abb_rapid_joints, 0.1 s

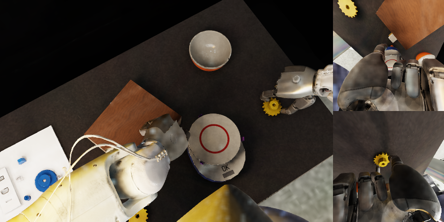R joints 33 -87 23 91 -123 -13 24, 329 -405 26, -5 10 -99, -94 -34 1, 43, tips -47 -67 197, -44 -121 200, -22 -78 99, -2 -81 93, 16 -87 81. L joints 111 -24 -31 111 -111 14 -7, 362 -49 166, 24 7 -97, 43 -90 4, 50, tips -49 67 193, -47 130 199, -20 79 100, 0 81 94, 18 85 83. Camera 222 31 955, 26 -15 -95, -50 -86 0
T_ROB_R: MoveAbsJ [33.4,-86.8,23.0,90.6,-123.0,-13.0,24.5], vmax, fine, tool0;
T_ROB_R: g_MoveTo 43.0;
T_ROB_R: Set_thumb [-46.7,-67.4,197.0];
T_ROB_R: Set_index [-43.6,-120.8,200.3];
T_ROB_R: Set_middle [-21.8,-77.9,99.2];
T_ROB_R: Set_ring [-1.6,-80.8,93.0];
T_ROB_R: Set_little [16.4,-87.2,81.1];
T_ROB_L: MoveAbsJ [110.9,-24.2,-31.3,111.3,-111.0,13.8,-7.0], vmax, fine, tool0;
T_ROB_L: g_MoveTo 49.7;
T_ROB_L: Set_thumb [-48.7,66.8,192.9];
T_ROB_L: Set_index [-46.8,129.8,198.9];
T_ROB_L: Set_middle [-19.6,78.6,100.1];
T_ROB_L: Set_ring [-0.1,80.8,93.8];
T_ROB_L: Set_little [18.2,85.1,82.8];

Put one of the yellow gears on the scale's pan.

T_ROB_R: MoveAbsJ [33.3,-86.2,22.8,90.3,-123.3,-13.2,24.0], vmax, fine, tool0;
T_ROB_R: g_MoveTo 0.0;
T_ROB_R: Set_thumb [-42.7,-76.9,194.3];
T_ROB_R: Set_index [-39.5,-111.1,197.5];
T_ROB_R: Set_middle [-21.7,-77.8,99.3];
T_ROB_R: Set_little [16.3,-87.3,81.0];
T_ROB_L: g_MoveTo 51.7;
T_ROB_L: Set_thumb [-48.4,67.5,192.8];
